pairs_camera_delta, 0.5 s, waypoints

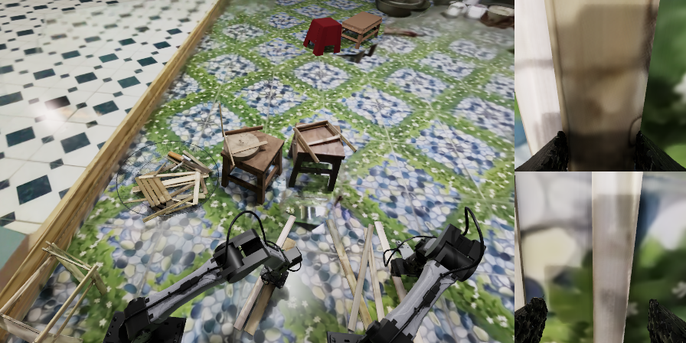R 613 436 1059, -1 64 77, 100 2 0, 67. L 65 461 1047, -3 64 77, 88 38 -28, 43. Camera 843, 3 -65 -76

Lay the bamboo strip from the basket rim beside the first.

R: position x=+12 y=+19 z=+7 rotation rx=-1.0 ry=-0.6 rz=+0.1 grip=+1 | L: position x=-1 y=+24 z=+17 rotation rx=-0.9 ry=-0.4 rz=+0.1 grip=-13
